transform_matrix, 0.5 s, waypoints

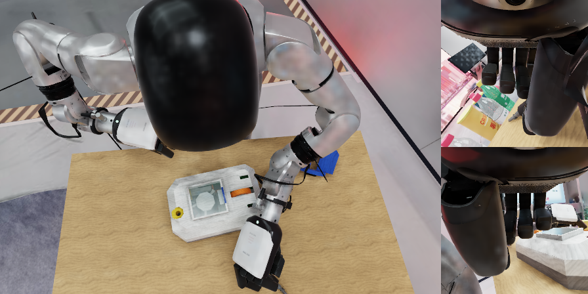R -12 -62 274, -10 60 -80, 34 77 54, 26, tips 5 94 209, -10 166 199, -14 78 131, -32 80 122, -51 87 115. L 336 100 200, 27 21 -94, -61 79 0, 47, tips -54 -80 191, -71 -181 185, -50 -79 119, -66 -79 108, -83 -84 96. Camera 295 -6 895, -39 5 -92, 13 99 0
right matrix: -0.936 0.339 -0.098 -0.012 0.217 0.772 0.597 -0.062 0.278 0.537 -0.796 0.274; gripper: 0.026; thumb: 0.005 0.094 0.209; index: -0.010 0.166 0.199; middle: -0.014 0.078 0.131; ring: -0.032 0.080 0.122; little: -0.051 0.087 0.115
left matrix: -0.742 -0.613 0.271 0.336 -0.576 0.790 0.208 0.100 -0.342 -0.002 -0.940 0.200; gripper: 0.047; thumb: -0.054 -0.080 0.191; index: -0.071 -0.181 0.185; middle: -0.050 -0.079 0.119; ring: -0.066 -0.079 0.108; little: -0.083 -0.084 0.096

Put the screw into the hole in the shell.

right matrix: -0.936 0.339 -0.098 -0.012 0.217 0.772 0.597 -0.062 0.279 0.537 -0.796 0.274; gripper: 0.030; thumb: 0.005 0.095 0.210
left matrix: -0.741 -0.618 0.265 0.340 -0.579 0.786 0.216 0.105 -0.341 0.007 -0.940 0.191; gripper: 0.044
